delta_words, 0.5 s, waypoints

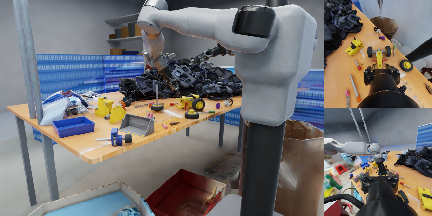R 162 18 1176, -91 38 -15, -5 25 97, 86. L 101 210 1200, 50 85 13, 25 0 -97, 43. Camera 295, 0 23 97, 100 0 0

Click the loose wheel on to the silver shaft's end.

R right 8 down 87 near 40 tipaway 13 ccw 9 tipright 10 open 1 L left 8 up 27 near 1 tipaway 0 open 1
